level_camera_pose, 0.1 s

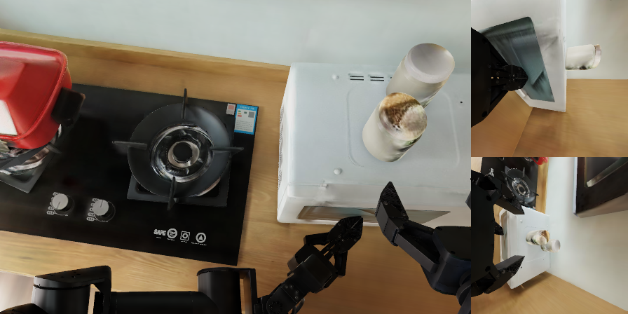R 255 505 159, 5 60 80, 100 1 -7, 103. L 240 781 165, 72 19 66, 67 1 -74, 0. Camera 890, 0 93 37, 100 0 0
R564626290505560580600501493103 L560695291572519566567501426000

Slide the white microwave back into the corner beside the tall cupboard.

L558693301570517569570501429000
